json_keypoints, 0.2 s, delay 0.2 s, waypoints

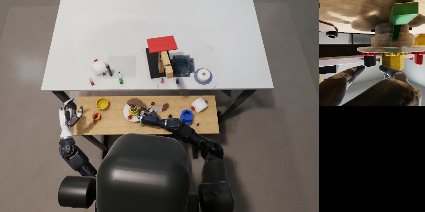R 428 71 -14, 85 48 -22, -49 87 1, 24, tips -1 90 168, 6 137 173, -6 102 117, -26 105 118, -44 107 116. L 385 370 144, 78 -59 22, 57 81 14, 46, tips -6 73 182, -5 140 187, 9 98 122, 27 101 123, 45 104 119. Camera 12 -37 1085, 37 1 -93, 4 -100 0
{"right": {"points": [326.2, 13.9, 12.6, 438.8, 52.3, -14.0, 417.6, 90.3, -13.5], "thumb": [-1.1, 90.4, 168.0], "index": [5.9, 137.2, 172.9], "middle": [-6.4, 102.4, 117.5], "ring": [-26.0, 104.9, 117.7], "little": [-44.1, 107.3, 116.0]}, "left": {"points": [291.6, 440.1, 118.0, 404.2, 396.7, 148.6, 366.5, 342.9, 139.2], "thumb": [-6.2, 72.9, 181.6], "index": [-4.8, 139.8, 187.0], "middle": [9.4, 98.2, 121.7], "ring": [26.6, 101.1, 123.5], "little": [44.6, 104.2, 119.4]}}

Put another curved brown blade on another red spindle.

{"right": {"points": [321.8, -34.0, 66.8, 430.2, -12.5, 13.7, 411.5, 34.3, 18.7], "thumb": [-1.1, 90.7, 167.9], "index": [5.9, 136.9, 172.8]}, "left": {"points": [290.9, 439.7, 118.5, 404.8, 398.4, 149.5, 364.6, 340.8, 139.3], "thumb": [-6.1, 74.3, 181.5], "index": [-4.8, 138.2, 186.7]}}
